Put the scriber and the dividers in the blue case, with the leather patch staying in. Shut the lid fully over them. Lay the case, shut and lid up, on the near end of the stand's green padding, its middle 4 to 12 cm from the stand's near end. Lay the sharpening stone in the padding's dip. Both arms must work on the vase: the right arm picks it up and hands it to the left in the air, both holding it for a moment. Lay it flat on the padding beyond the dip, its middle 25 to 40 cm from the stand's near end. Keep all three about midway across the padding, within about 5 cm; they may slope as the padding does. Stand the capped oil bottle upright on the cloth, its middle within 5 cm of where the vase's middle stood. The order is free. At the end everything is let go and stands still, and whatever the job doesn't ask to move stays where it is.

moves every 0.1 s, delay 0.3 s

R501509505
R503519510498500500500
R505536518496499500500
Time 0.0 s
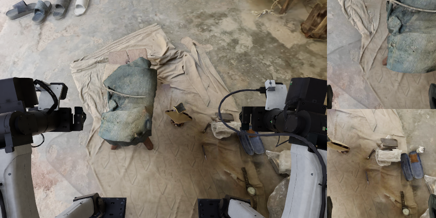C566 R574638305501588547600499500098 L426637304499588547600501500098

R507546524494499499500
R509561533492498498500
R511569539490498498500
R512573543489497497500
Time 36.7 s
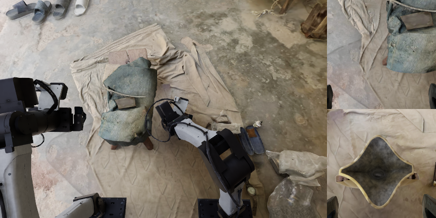C566 R519713337519579558596498471086 L426637304499588547600501500098

R497503524505498502500
R498498513503498501500
R500497504501499499500
R501497501
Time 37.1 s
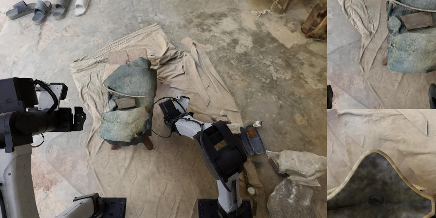C566 R521720344519579558596498471086 L426637304499588547600501500098

R501497501
R501497501
R501497501
R501497501
R501497501
R501497501
R501497501
R501497501
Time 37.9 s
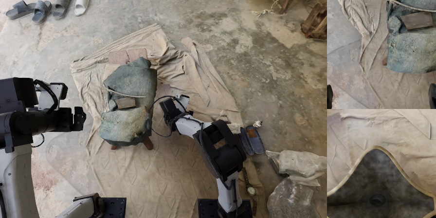C566 R521720345518578560596499472086 L426637304499588547600501500098

R501498501
R501498501
R501498501
R501498501
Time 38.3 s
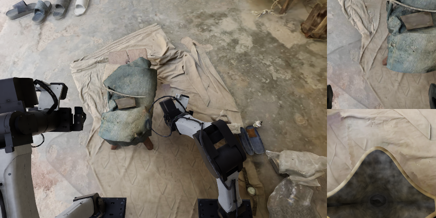C566 R521720345519578559596498472086 L426637304499588547600501500098

R501498501501501500460
R500498501501500500460
R501500499500500500460
R498503497499500502470
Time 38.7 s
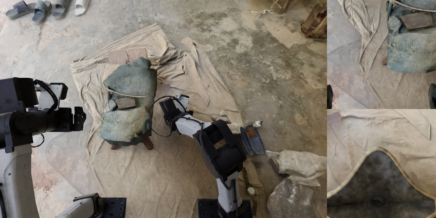C566 R521719345519578560596498473077 L426637304499588547600501500098

R498503497499500502471
R498502497499500502471
R498496497
R498491497
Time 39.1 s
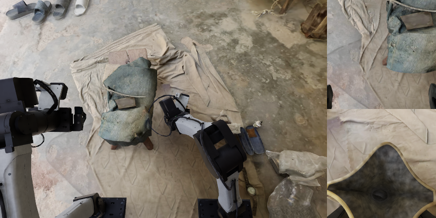C566 R521718346520577561596497472050 L426637304499588547600501500098

R498491497
R498491498
R498491498
R498491499
R498491499
R498491499
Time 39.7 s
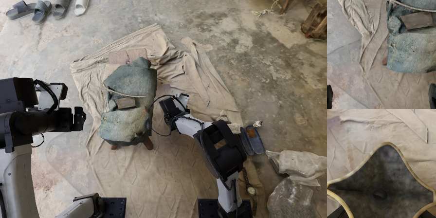C566 R521718346520577560596497472050 L426637304499588547600501500098

R498491499
R498491499
R498491499501500502473
R496492503502500504500
R495493504503500504500
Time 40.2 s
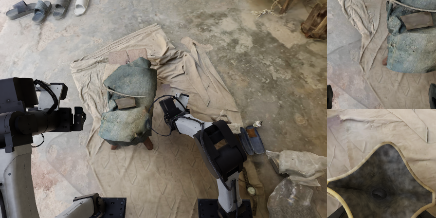C566 R522718345521578559596495472035 L426637304499588547600501500098

R500500500500500500500
hold
hold
R498498503
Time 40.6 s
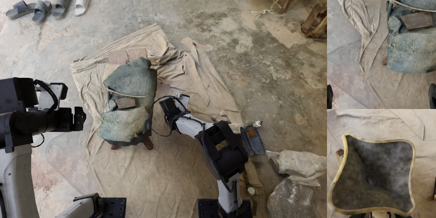C566 R522718344521579557596494473020 L426637304499588547600501500098

R498497504
R498497504
R496498503
R494498503502499501500
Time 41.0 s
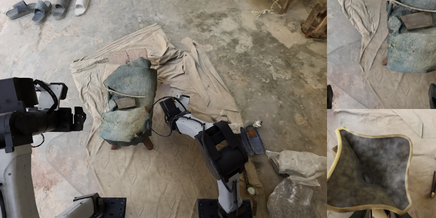C566 R523718343522580556596492473020 L426637304499588547600501500098

R491497502502498501500
R489497501502498501500
R487497500502497502500
R484497499502497502500
R482497498502496501500
R482497498502496501500
R486497499502497501500
R487497500502497502500
R487497501503497502500
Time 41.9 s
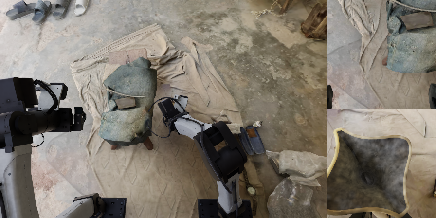C566 R520718342521580556597492475020 L426637304499588547600501500098

R486497500503497502500
R485497500503497502500
R486497500503497502508
R488497501503498502508
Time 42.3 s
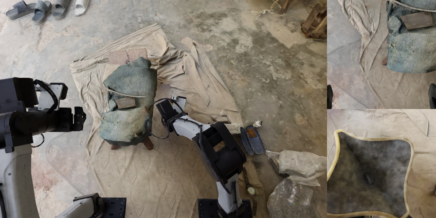C566 R519718341520580556597492477020 L426637304499588547600501500098

R490497502503498502514
R491497503503499502510
R491497503503499502505
R492497503503499502500
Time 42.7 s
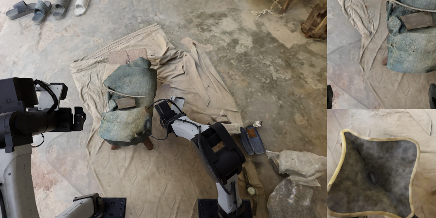C566 R517718340519580557597492478030 L426637304499588547600501500098

R492497503503499502500
R491497503503499502500
R492497503503499502512
R492497503503499502512
R492497503503499502507
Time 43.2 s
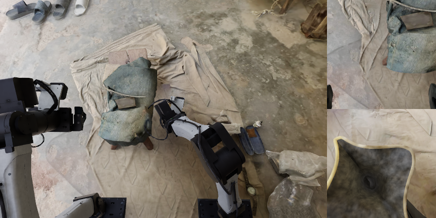C566 R517718340519580557597492478037 L426637304499588547600501500098

R491497503503499502500
R491497503503499502500
R492497502502499502500
R494498502502499501514
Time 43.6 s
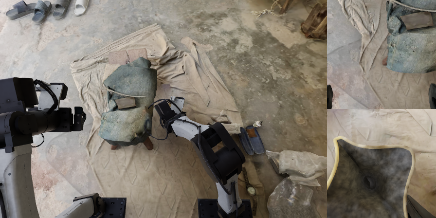C566 R517718340519580557597492478049 L426637304499588547600501500098

R494498502502499501514
R494498502502499501508
R494498502
R494498502
